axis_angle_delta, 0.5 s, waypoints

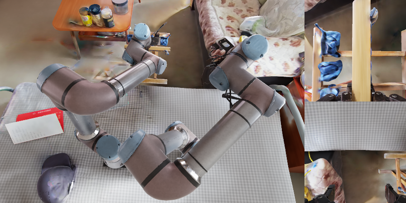R 375 -280 774, 48 2 -87, -2 100 2, 88. L 635 96 605, 51 0 -86, -86 0 -51, 30. Camera -193 4 1435, 47 3 -88, 7 -100 0

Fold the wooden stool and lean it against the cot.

left position: -2.3 0.0 -3.0; rotation: 0.44 -0.88 -0.18 0.2; gripper: 0.0
